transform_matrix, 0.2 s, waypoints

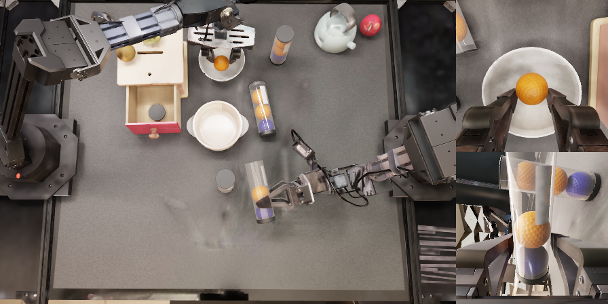R -111 -65 88, -23 97 -10, 18 -6 -98, 41. L 242 23 42, -4 -1 -100, 8 100 -1, 37. Camera -155 9 943, 18 0 -98, 0 -100 0
right matrix: 0.958 0.175 -0.229 -0.111 0.243 -0.061 0.968 -0.065 0.156 -0.983 -0.101 0.088; gripper: 0.041
left matrix: -0.996 0.078 -0.037 0.242 0.079 0.997 -0.007 0.023 0.037 -0.010 -0.999 0.042; gripper: 0.037

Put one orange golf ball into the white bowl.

right matrix: 0.957 0.175 -0.230 -0.111 0.244 -0.062 0.968 -0.065 0.156 -0.983 -0.102 0.088; gripper: 0.000
left matrix: -0.996 0.083 -0.037 0.238 0.083 0.997 0.001 0.022 0.037 -0.002 -0.999 0.033; gripper: 0.000
